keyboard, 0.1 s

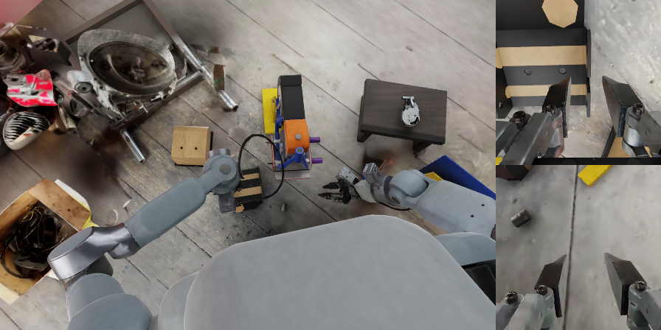R 253 1143 195, -60 79 11, 52 28 81, 34. L -65 1114 191, 0 100 4, -99 1 -16, 28. Camera 1203, 0 97 24, 100 0 0

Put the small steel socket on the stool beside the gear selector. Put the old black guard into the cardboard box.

R> a13 s7 i2 q3 l1 z5 L> a1
